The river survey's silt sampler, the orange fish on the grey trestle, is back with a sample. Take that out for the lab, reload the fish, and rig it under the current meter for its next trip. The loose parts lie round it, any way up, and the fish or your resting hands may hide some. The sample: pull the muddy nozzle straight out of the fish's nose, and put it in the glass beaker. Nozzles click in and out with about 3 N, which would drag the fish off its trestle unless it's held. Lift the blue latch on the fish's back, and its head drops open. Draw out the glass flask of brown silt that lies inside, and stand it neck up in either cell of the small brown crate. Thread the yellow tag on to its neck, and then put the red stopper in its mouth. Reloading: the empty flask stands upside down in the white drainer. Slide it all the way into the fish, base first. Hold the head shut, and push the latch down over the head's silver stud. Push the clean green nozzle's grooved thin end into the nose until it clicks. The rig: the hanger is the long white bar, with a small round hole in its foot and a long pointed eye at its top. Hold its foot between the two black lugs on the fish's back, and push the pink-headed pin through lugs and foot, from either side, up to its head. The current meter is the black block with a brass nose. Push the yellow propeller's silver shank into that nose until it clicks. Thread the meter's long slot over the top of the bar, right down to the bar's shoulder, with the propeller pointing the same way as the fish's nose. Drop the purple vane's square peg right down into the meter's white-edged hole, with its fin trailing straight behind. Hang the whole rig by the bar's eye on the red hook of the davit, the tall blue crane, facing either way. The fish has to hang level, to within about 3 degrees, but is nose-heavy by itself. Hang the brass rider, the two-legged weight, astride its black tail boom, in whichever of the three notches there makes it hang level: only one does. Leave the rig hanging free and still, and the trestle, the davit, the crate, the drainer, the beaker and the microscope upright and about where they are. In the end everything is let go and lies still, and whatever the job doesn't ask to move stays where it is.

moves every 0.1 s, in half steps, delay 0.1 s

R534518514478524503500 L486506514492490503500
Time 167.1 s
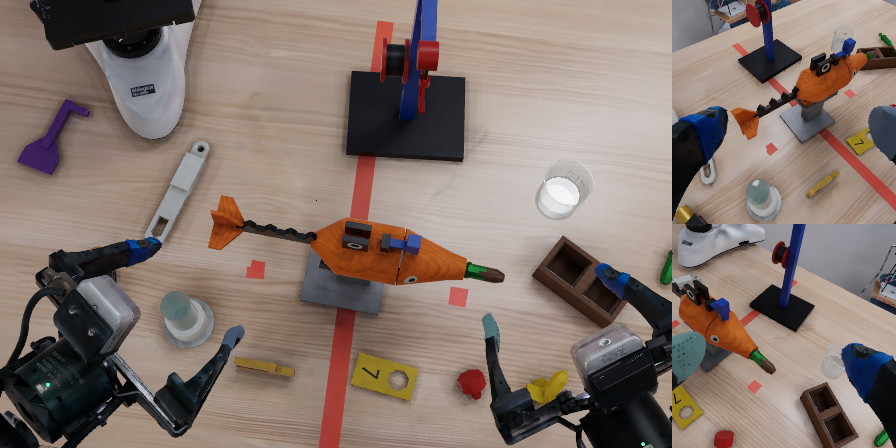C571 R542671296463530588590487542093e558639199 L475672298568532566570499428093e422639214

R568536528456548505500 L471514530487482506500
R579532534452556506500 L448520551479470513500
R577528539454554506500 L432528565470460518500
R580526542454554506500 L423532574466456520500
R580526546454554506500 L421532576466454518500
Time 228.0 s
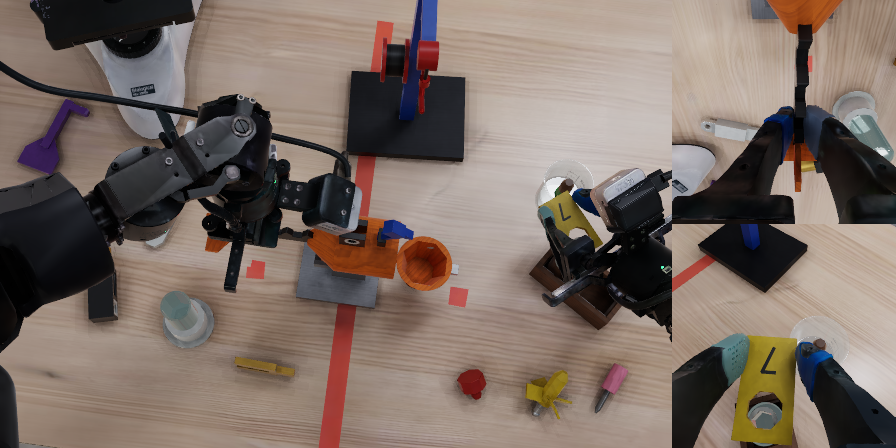C571 R555702326454553572585502553033e571641247 L482703317501600500485500401006e439637286

R498528486491498495490
R500530484491498495490
R500532484493498495490
R502530484493498493490
R504528483491498493490
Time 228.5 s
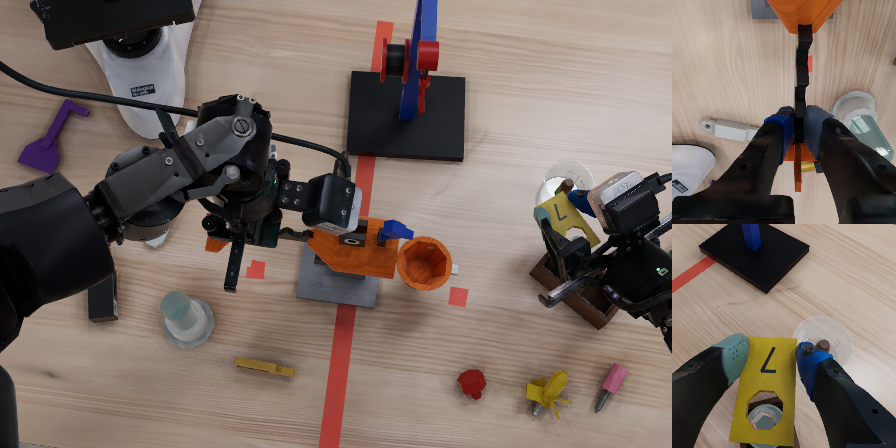C571 R554703326454552572585503553033e570642248 L482703317501600500485500401006e439637286

R506524483491498493490
R504524483491498493490
R504524483491496493490
R504524483491496493490
R504520485493498493490
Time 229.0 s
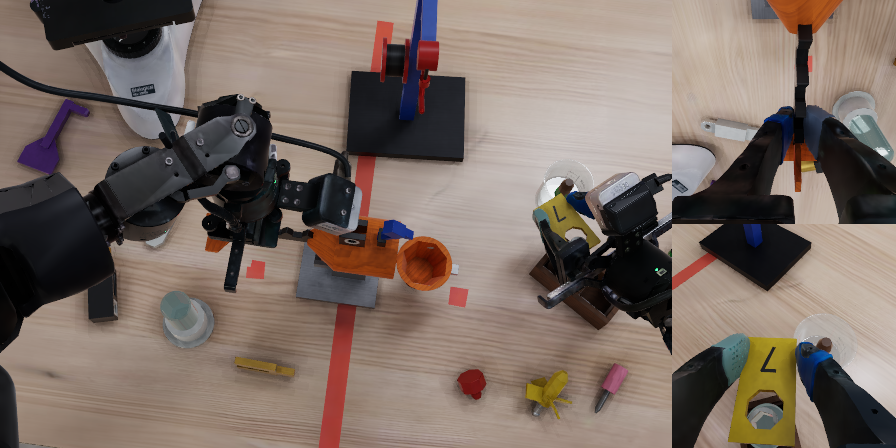C571 R554704326454553571585503553033e570642248 L482703317501600500485500401006e439637286

R502518488493500495490
R504516487493500495490
R503514490
R503512492
R503512492
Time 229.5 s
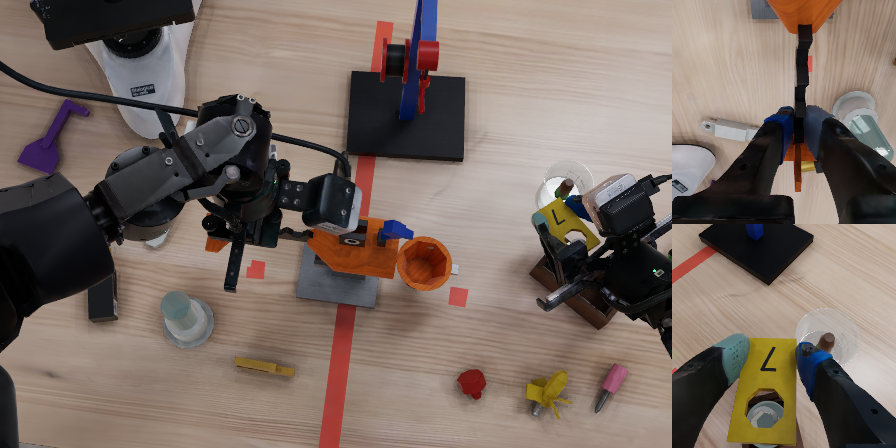C571 R554705326454555570584502554033e570642248 L482703317501600500485500401006e439637286

R505510491
R505510491
R503510492
R501508494
R501506496
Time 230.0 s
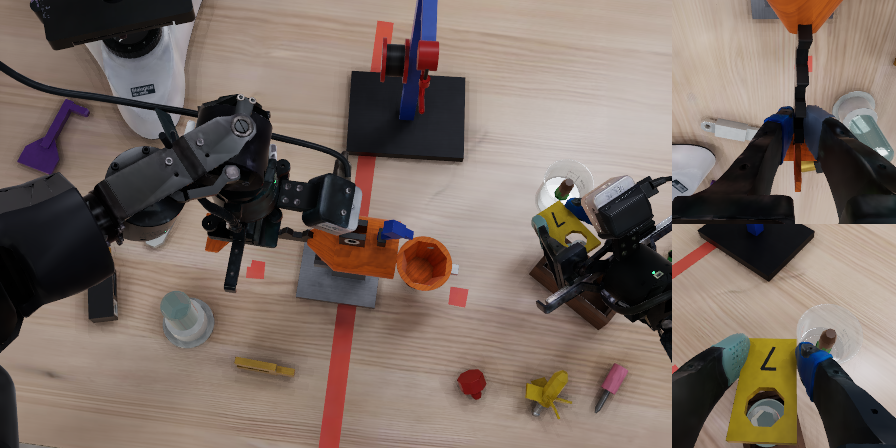C571 R554706325454556569584502554033e570642248 L482703317501600500485500401006e439637286

R503504496
R501504496
R502504498
hold
R502502498
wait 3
R502488498
R502476498
R502464502
R503454512507504505490
